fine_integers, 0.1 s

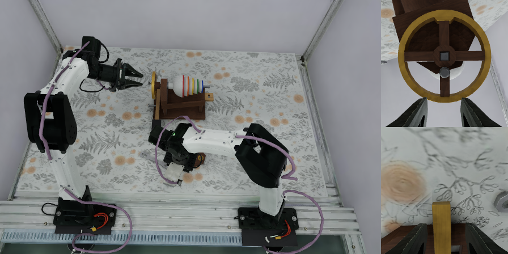R 178 -7 33, 10 -1 -99, 29 96 2, 34. L 429 148 196, 14 -89 -44, 96 1 29, 30. Camera -188 -18 956, 49 -2 -87, 1 -100 3
17802,-676,3280,4425,30068,94,3385,42857,14758,19624,16054,13508,-6719,2999

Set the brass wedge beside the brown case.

17792,-1093,2132,4383,29984,-22,3412,42865,14758,19652,16055,13507,-6718,3010
